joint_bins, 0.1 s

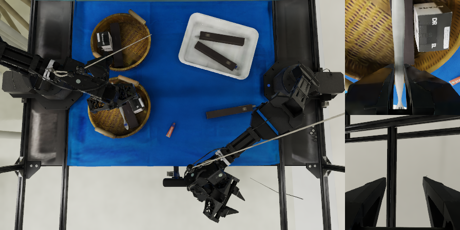R joints 40 44 -29 57 100 66, -434 -210 136, -42 -76 -49, 87 -49 0, 38. L joints -19 -12 32 0 67 -129, -96 194 140, -1 -4 -100, 34 -94 3, 9. Camera -235 11 958, 12 -1 -99, 0 -100 1

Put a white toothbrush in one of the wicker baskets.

128 128 128 128 128 128 141 127 125 134 128 125 125 0
